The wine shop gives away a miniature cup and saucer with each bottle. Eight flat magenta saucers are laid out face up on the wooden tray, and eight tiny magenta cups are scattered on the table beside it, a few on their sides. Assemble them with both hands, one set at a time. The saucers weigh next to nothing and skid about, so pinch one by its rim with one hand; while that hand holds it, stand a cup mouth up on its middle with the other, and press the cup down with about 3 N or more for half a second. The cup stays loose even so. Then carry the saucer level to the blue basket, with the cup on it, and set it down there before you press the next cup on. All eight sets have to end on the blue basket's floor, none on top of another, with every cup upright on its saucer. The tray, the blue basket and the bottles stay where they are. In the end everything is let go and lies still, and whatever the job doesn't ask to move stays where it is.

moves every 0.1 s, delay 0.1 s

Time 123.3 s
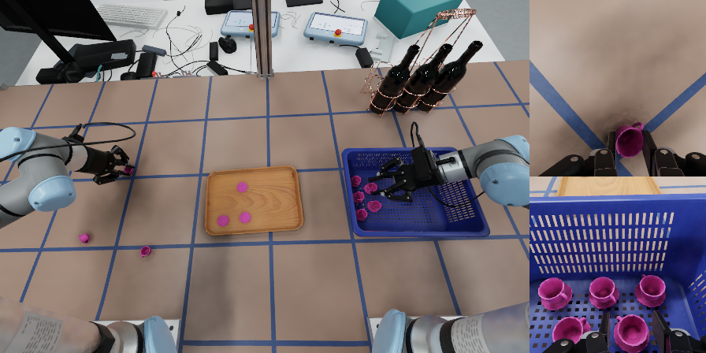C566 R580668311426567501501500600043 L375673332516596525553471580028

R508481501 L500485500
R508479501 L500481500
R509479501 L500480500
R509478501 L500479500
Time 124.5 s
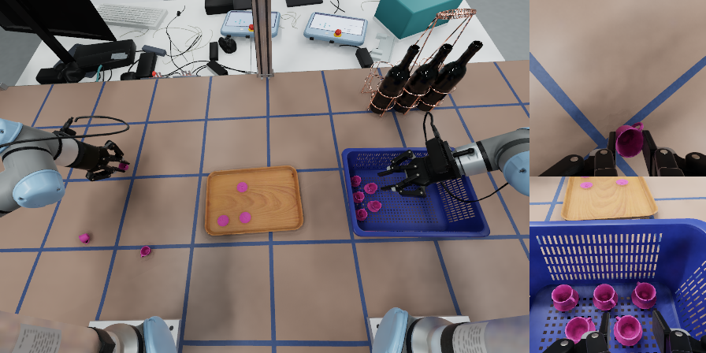C566 R584659312426568501501500600043 L376665332516596524553471580028

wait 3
R483489502499498500500
R446462506499496500500
R409435505500493500500
R417439504500493500500
R418440499500493500500
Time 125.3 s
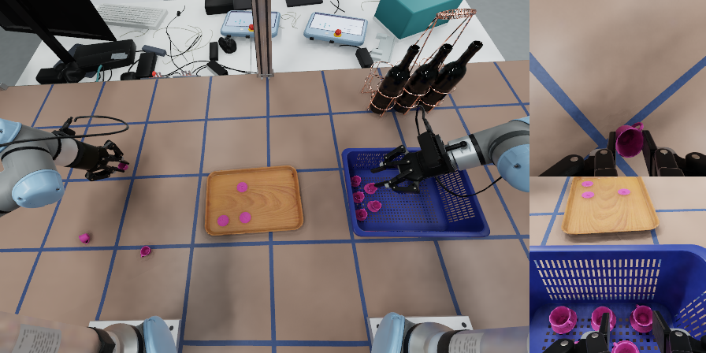C566 R577655313427568499499500600043 L375665332516596525553471580028

R443459497500495500500
R463473497
R479485498
R490492499
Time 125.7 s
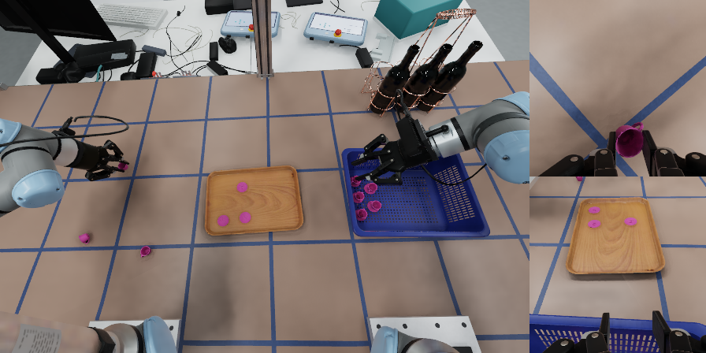C566 R558641312427568495493500600043 L375665332516596525553470580028

R495495499
R498497500
R499498500
hold
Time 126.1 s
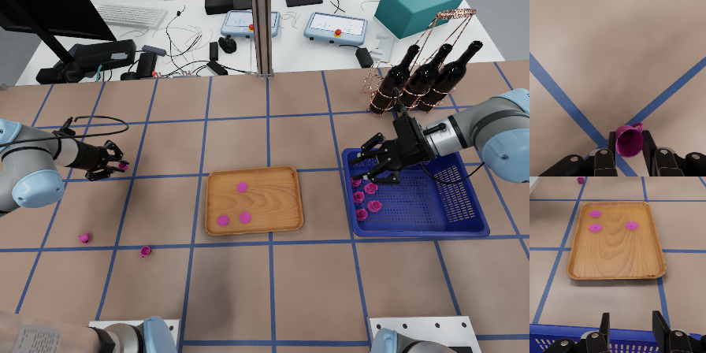C566 R556640312427568495493500600043 L375665332516596525553471580028

hold
R494503504
R475511513500498499500
R446522524500495499500
R410536533500491498500
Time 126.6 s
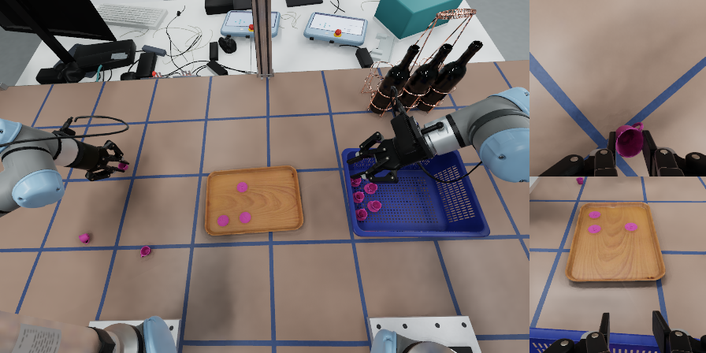C566 R554640313427568494492500600043 L375665332516596525553471580028

R372548534500488499500
R390541526500490499500
R366548516500489500500
R399537507500492500500
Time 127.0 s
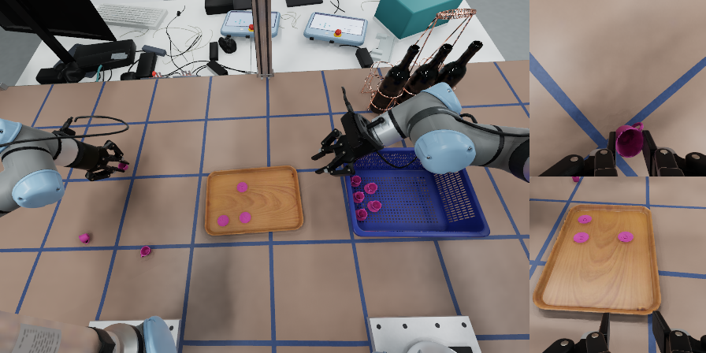C566 R530649321429569488484500599043 L375665332516596525553471580028

R378543496500490501500
R367547483500489501500
R392539483500491501500
R393538475499492502500
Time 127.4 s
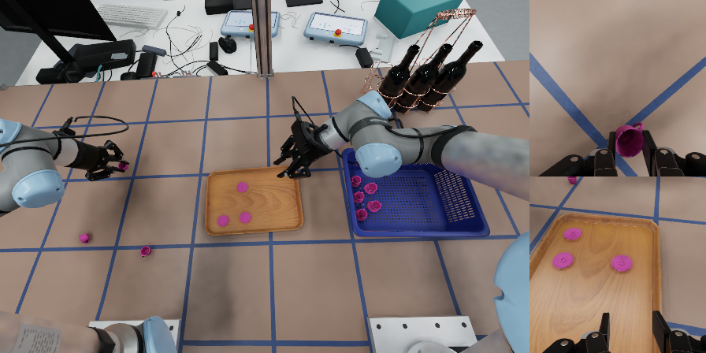C566 R501659322429569483476500597043 L375665332516596525553471580028

R416531476499494502500
R441522481499496501500
R463515487
R480509493
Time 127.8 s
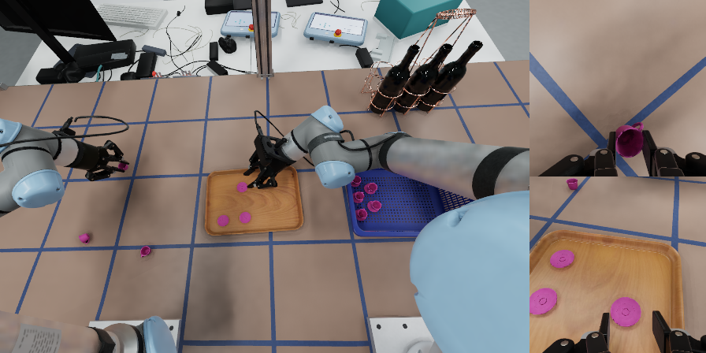C566 R480666316430568478471500596043 L375665332516596525553471580028

R491506496
R496504498
R499503499
hold
